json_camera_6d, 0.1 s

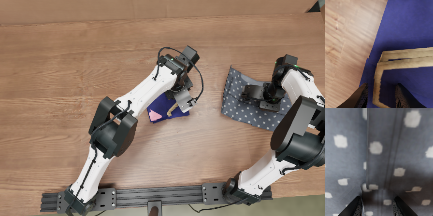R 402 -11 847, 16 35 92, 29 -91 29, 30. L 65 -65 849, 18 21 96, -87 50 5, 30. Camera 828, 0 -30 -95
{"right": {"position": [0.402, -0.011, 0.847], "rotation": [-0.943, -0.223, 0.248, 0.293, -0.910, 0.294], "gripper": 0.030}, "left": {"position": [0.065, -0.065, 0.849], "rotation": [0.466, 0.843, -0.270, -0.867, 0.495, 0.050], "gripper": 0.030}}

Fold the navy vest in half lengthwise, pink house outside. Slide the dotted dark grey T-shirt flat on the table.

{"right": {"position": [0.402, -0.012, 0.847], "rotation": [-0.943, -0.223, 0.248, 0.293, -0.910, 0.294], "gripper": 0.000}, "left": {"position": [0.065, -0.064, 0.849], "rotation": [0.466, 0.843, -0.270, -0.867, 0.495, 0.050], "gripper": 0.000}}
